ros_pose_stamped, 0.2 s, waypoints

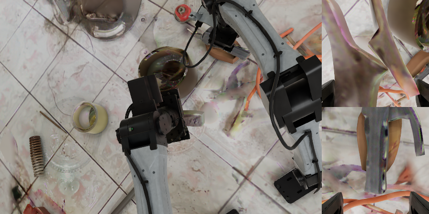R 423 -226 147, 8 4 -100, 42 -91 0, 66. L 322 14 205, 23 -17 -96, 87 -41 28, 81. Camera 118 -82 868, 34 17 -92, -53 -77 -34
right_pose: {position: {x: 0.4234, y: -0.2264, z: 0.1466}, orientation: {x: -0.976, y: -0.214, z: -0.042, w: 0.011}}
right_gripper: {position: 0.0661}
left_pose: {position: {x: 0.3215, y: 0.0137, z: 0.2047}, orientation: {x: 0.838, y: 0.526, z: 0.051, w: 0.136}}
left_gripper: {position: 0.0811}

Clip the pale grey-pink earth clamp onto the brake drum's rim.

right_pose: {position: {x: 0.4234, y: -0.2265, z: 0.1466}, orientation: {x: -0.976, y: -0.214, z: -0.042, w: 0.011}}
right_gripper: {position: 0.0658}
left_pose: {position: {x: 0.3295, y: 0.0041, z: 0.2488}, orientation: {x: 0.825, y: 0.509, z: 0.011, w: 0.243}}
left_gripper: {position: 0.0405}
